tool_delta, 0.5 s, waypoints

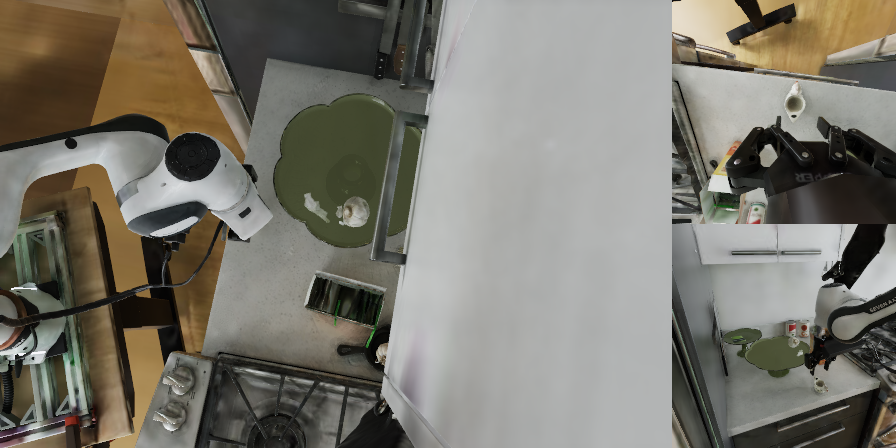R -166 974 207, 6 100 -1, 9 0 100, 67. Camera 1071, 0 98 19, 100 0 0

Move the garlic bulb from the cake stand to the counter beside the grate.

R370507414500488499517
